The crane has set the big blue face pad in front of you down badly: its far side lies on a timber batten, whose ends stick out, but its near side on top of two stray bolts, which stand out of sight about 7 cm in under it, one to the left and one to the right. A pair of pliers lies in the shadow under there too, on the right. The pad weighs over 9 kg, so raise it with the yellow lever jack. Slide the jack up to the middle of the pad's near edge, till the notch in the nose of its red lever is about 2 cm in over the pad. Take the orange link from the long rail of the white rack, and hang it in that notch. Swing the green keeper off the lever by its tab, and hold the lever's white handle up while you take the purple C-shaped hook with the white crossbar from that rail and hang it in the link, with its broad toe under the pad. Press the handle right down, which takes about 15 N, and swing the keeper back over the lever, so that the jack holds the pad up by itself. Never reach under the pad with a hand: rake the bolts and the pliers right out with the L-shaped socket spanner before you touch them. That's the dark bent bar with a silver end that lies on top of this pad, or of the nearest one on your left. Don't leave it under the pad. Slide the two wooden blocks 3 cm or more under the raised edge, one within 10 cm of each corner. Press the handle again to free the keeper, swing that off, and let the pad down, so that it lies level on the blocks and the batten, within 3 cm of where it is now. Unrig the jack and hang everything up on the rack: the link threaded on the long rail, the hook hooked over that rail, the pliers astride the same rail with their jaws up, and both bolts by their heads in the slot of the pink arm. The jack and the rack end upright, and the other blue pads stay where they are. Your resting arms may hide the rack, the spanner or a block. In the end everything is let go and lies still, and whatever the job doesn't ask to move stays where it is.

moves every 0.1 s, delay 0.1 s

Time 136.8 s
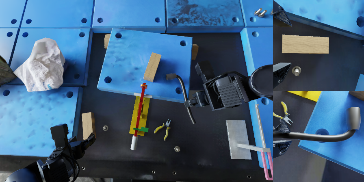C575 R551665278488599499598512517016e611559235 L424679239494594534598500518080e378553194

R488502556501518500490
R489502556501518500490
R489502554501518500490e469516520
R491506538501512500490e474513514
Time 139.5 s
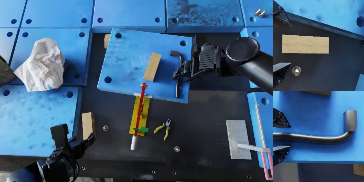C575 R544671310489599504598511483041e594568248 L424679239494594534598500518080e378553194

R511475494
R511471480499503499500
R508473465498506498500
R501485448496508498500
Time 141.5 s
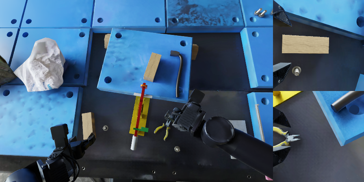C575 R534685258496600496581501441042e596580212 L424679239494594534598500518080e378553194

R501502496
R501502496
R501502495
R501502495
R501502495
R501502495
R501502495
R502502496
R502502498
hold
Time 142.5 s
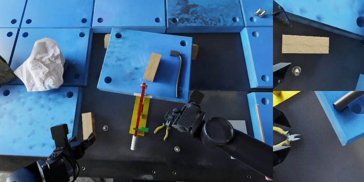C575 R534685257496600496581501441042e596580212 L424679239494594534598500518080e378553194

hold
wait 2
R500516498500501500500
R499531497
R499535496
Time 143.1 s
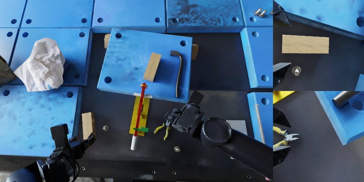C575 R534689256496600496580501440042e595581212 L424679239494594534598500518080e378553194

R499533498
R500524499
R500517499
R499508501
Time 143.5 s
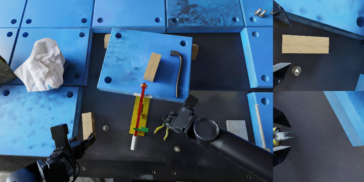C575 R534701255496600496580500440042e589584213 L424679239494594534598500518080e378553194

R499502501
hold
hold
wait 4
R500500500500500500460
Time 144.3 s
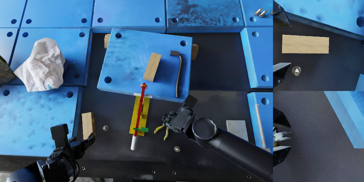C575 R533703255496600496580500440042e588585214 L424679239494594534598500518080e378553194

R500500500500500500460
R500499500500500500470
R500499500500500500476
R500499500500500500476
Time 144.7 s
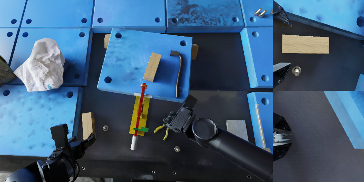C575 R533703255496600496580500440025e588585214 L424679239494594534598500518080e378553194

R501499500500500500476
R501487500
R501476500
R509466499504499499490
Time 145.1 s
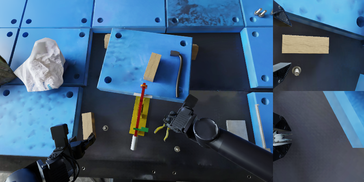C575 R533698255497600496580500441025e592583212 L424679239494594534598500518080e378553194

R518460496507497498490
R531458490509495497490
R538458489512493496490
R541458487512493496490
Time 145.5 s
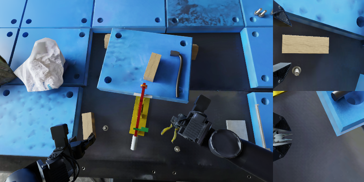C575 R545680255502599511585504447025e605572206 L424679239494594534598500518080e378553194

R539458485512493496490
R540458486512492496490e535451482
R539459484511492496490e532446487
R541458485511493495490
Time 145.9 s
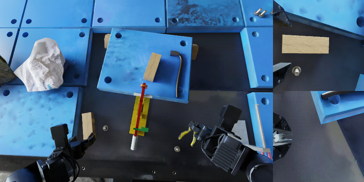C575 R559665251505596528590508456026e619555200 L424679239494594534598500518080e378553194

R540458484511493495490
R540460483511493495490
R541462482511493495490
R543467482511492495490
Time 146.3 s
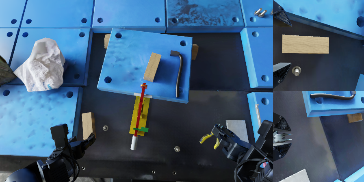C575 R576646249508587548594509467026e628533202 L424679239494594534598500518080e378553194

R545473482511492495490
R549482483511492494490
R550488485511492494490
R550495487511493494490
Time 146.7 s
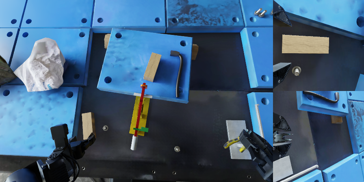C575 R597634244507574567598508482026e630523205 L424679239494594534598500518080e378553194

R549500489511493495490
R547503491511493495490
R546505492512493495490
R539505493510494496490
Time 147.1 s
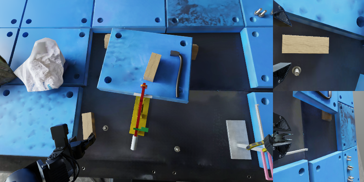C575 R616634241503560580600504493026e629528200 L424679239494594534598500518080e378553194

R534505493508496496490
R523502496506497497490
R514502496503498498490
R507500499
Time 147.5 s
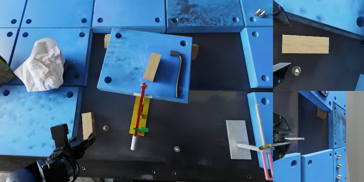C575 R626635239501553585600500498026e627534194 L424679239494594534598500518080e378553194

R502500500
hold
hold
R500511501
R500522501
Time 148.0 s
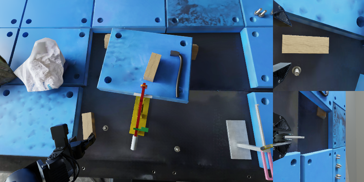C575 R626636238501553584600500498026e626536193 L424679239494594534598500518080e378553194

R499527501
R500527502
R501524503
R501520503
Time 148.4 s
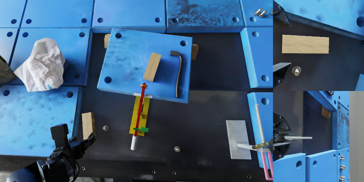C575 R626649238501554584600500499026e622545188 L424679239494594534598500518080e378553194

R501514502e490512487
R501511502e492509488
R504504500
R503501500
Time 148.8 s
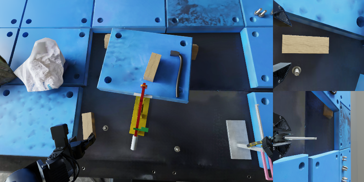C575 R626654239501553585600500498026e619549185 L424679239494594534598500518080e378553194

hold
hold
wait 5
R500500500500501500540
R500499500500501500540
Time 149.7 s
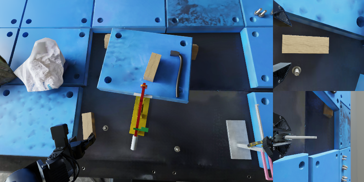C575 R627653239502553585600500498030e619549184 L424679239494594534598500518080e378553194

R499499500500500500540
R499499500500500500531
R500486493500500500518
R499472486500499500510
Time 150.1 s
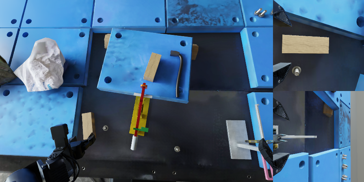C575 R626651238503552585600500497077e620546185 L424679239494594534598500518080e378553194

R488469483497500500500
R476470485494502501500e516464513
R459477494491503503500e516464521
R447486501489504503500
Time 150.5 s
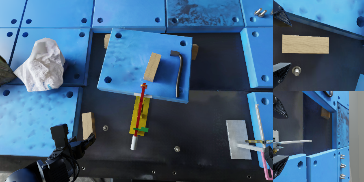C575 R617639233505559581600500494080e625535191 L424679239494594534598500518080e378553194

R440489511489504503500
R440490517489504503500
R444492530491503504500
R448495540492504504500
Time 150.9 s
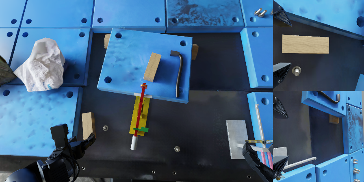C575 R597637238507570571599501488080e629528200 L424679239494594534598500518080e378553194

R455497549493503502500
R458498554495502502500
R462498557496503502500
R461498557496503503500
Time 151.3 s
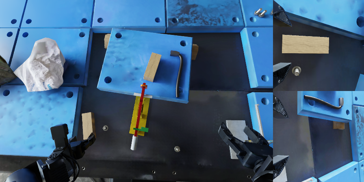C575 R578639257510580559598501482080e628531203 L424679239494594534598500518080e378553194

R461497559497503503500
R462496561497503502500
R462496562497503502500
R463495564497504502500
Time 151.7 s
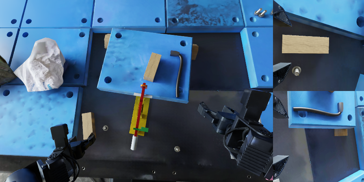C575 R564641274510586550598501479080e623547201 L424679239494594534598500518080e378553194

R463497562497504502500
R461497561497503502500e453557539
R459500556496503502500e449548545
R457501553495503503500
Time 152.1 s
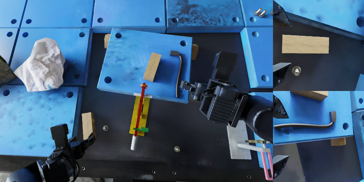C575 R550643296511590542596501474080e606572212 L424679239494594534598500518080e378553194

R451504543494502502500
R447505537495503501500
R440509523495502502500
R439511513495502502500
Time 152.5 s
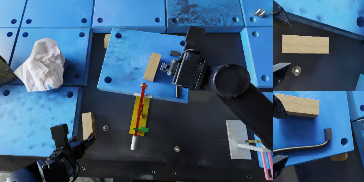C575 R527646312510594533595501468080e582583231 L424679239494594534598500518080e378553194

R448511506495501501500
R456508504496501500500
R472505504
R480503502499500500500e491494515
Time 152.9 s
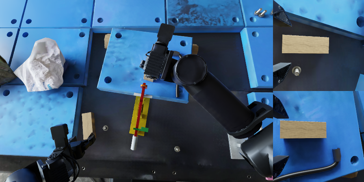C575 R510650314509596527594501466080e568585239 L424679239494594534598500518080e378553194

R492502501e501494512
R500500503
R502500501
hold
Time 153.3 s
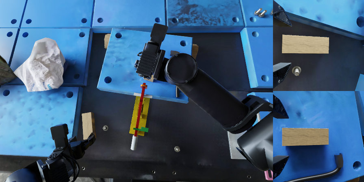C575 R506651315509596526594500466080e565584242 L424679239494594534598500518080e378554193

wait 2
R502510503 L499510503
R502521506 L498520506500501500500
R504534509 L497531512500502500500
R503541512e493494512 L497539515
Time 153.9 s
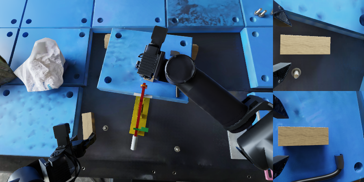C575 R507659317508596527594501466080e565584243 L423687240495594533599500516080e381558193

R505534509e494494513 L498532515
R505523507 L500522512
R500510504 L501510507
R500502501 L500503503
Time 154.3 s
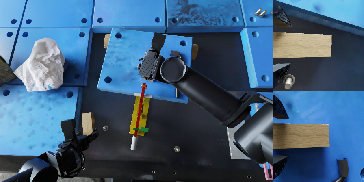C575 R508669319509596526594500466080e563582246 L422697244495594533599500516080e386565193

hold
hold
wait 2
R500499501500499500460 L501500501500501500460
R500499501500499500460 L501500500500501500460
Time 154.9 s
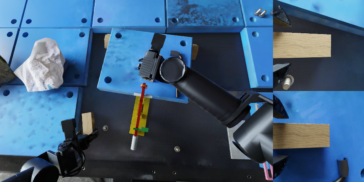C575 R508669320509596526594500467072e562582247 L422697245495594533599500515072e386566193

R500500500500500500460 L500499500500500500460
R500500499500500500460 L500499500500500500460
R500500499500500500460e504496506 L500499500500500500460
R500500500500500500460e505495507 L500499500500500500460
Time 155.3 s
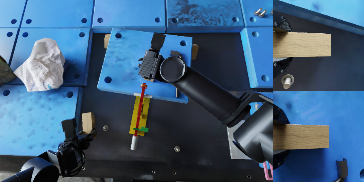C575 R508669320509596526594500467052e563582247 L422697245495594534599500515052e386565193

R502485500500499499460 L500486500500500500460
R503470500 L500474500
R515468492501498501490 L500467503
R529474482502496501490 L500465503
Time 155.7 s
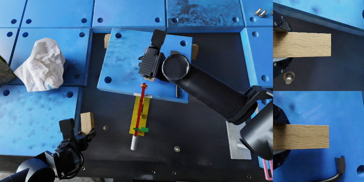C575 R509661318509596526595500468052e568581247 L423690244495594533599500515052e383562194

R545490470501495499490 L508474513501505500490
R547497465501494500490 L515484523500509500490
R547500460501494500490 L519491533501510500490
R546500457501494500490 L520494538502510500490
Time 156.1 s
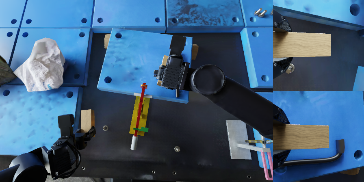C575 R528657305507595529597501476052e590578235 L427682250498595532600500505052e379558199

R537501450501495500490 L522497537502510499490
R532501446501496499490 L523497538502510499490
R517502439 L522502538502510500490
R510502436 L523507539502511499490e517523514
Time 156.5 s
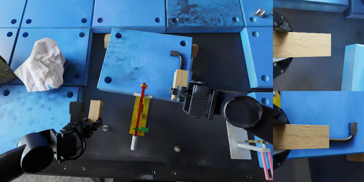C575 R541656285506594532598500482052e606571220 L436682263503595532599500489052e382564205

R502503433 L516522529501507499490e522526508
R501503433 L507534519
R500509435 L503531508
R501515438 L504522504
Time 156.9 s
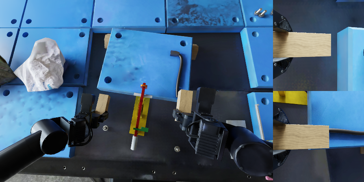C575 R542657263506594533598501482052e611567208 L440692269506594532598500482052e389572207

R501533459e494504473 L502510505
R501547479e485514481 L501503503
R503551496 L501499503
R503551503 L500499503
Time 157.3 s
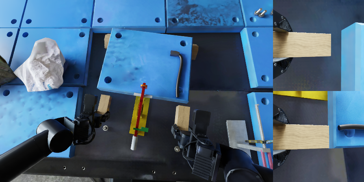C575 R542672249504595531598501483052e609569200 L440696270506594532598500483052e392575208

R502550506 L500499503
R502548506 L500499503
R501536505 L500499502
R501525504 L500499502
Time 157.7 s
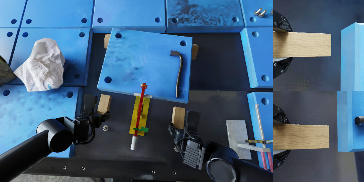C575 R542691251505595531598501482052e600577200 L440696270506594533598500483052e392575208

R500511504
R500503502
hold
hold
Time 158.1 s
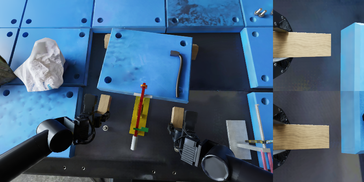C575 R542696252505595531598500482052e597579201 L440696270506594533598500483052e392575208

hold
R501500506 L501500507
R502500511 L502500512
R503500517 L503500517
R504500522 L504500520
R504499524 L504500523
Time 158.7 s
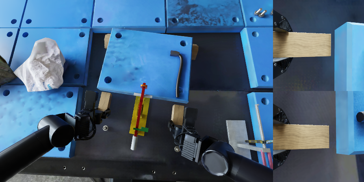C575 R543696257505595531598500483052e597579203 L441696276506594533598500483052e394577211

R504499524 L505500523
R504499523 L504500522
R504499523 L504500521
R503500518 L503501517
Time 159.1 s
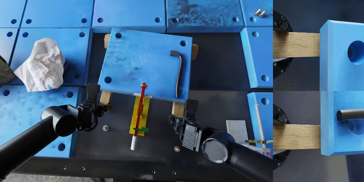C575 R545696265505595531598500482052e597580207 L443697284506594533598500483052e396579216

R502501514 L503501513
R501501506 L502501506
R501500503
L501501498
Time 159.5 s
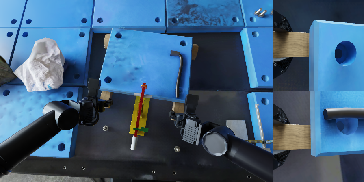C575 R546697269505595531598500482052e596580209 L443696288506594533599500483052e398580218

L500501498
L500501498
L500501498
L500501498
L500501498
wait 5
R500500500500500500521 L500500500500500500521
R500500500500500500521 L500500500501500500521
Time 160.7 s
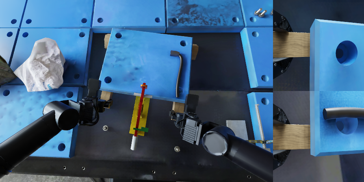C575 R546697269505595531598501482053e597580209 L443697287506594533599500483053e397579217

R499482494500500500518 L499485495501500500518
R498466488500500500508 L499471487499501500508
R495457483500494501500 L498463484500501499500
R491455480499488501500 L499462481500501498500
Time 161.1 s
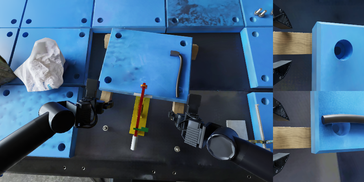C575 R544685266504595532599501485072e602575208 L444687284507594534598499483071e391574214

R485457478499478500500 L506465469500502492500
R478460478500469500500 L512468462501502487500
R477463482501466499500 L514473451499503485500e474465473
R478464484501467499500e512486511 L517475448498504484500e478464476
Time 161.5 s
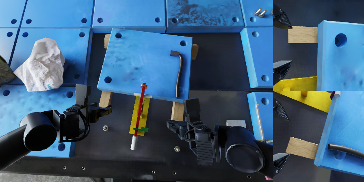C575 R537670258493595530598501519072e611568210 L449674274522591535597484480071e382564208

R476466485501467500500e507490513 L518476447499503483500
R475468487501467500500 L519478446499503483500
R472473489501467500500 L522484444498503483500
R468476492502467501500 L527488446498504483500
